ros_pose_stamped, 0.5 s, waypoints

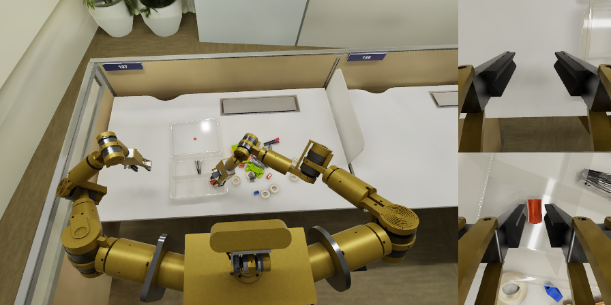R 399 103 29, 8 35 -93, 93 31 19, 24. L 432 443 152, 13 -1 -99, -1 -100 1, 50. Camera -86 43 1266, 46 -2 -89, -5 -100 -1
right_pose: {position: {x: 0.3988, y: 0.1029, z: 0.0290}, orientation: {x: -0.564, y: -0.806, z: -0.168, w: 0.070}}
right_gripper: {position: 0.0244}
left_pose: {position: {x: 0.4322, y: 0.4432, z: 0.1521}, orientation: {x: 0.998, y: -0.005, z: 0.066, w: 0.005}}
left_gripper: {position: 0.0503}

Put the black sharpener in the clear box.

right_pose: {position: {x: 0.3996, y: 0.1041, z: 0.0640}, orientation: {x: -0.564, y: -0.806, z: -0.167, w: 0.070}}
right_gripper: {position: 0.0249}
left_pose: {position: {x: 0.4330, y: 0.4430, z: 0.1527}, orientation: {x: 0.998, y: -0.005, z: 0.067, w: 0.005}}
left_gripper: {position: 0.0516}
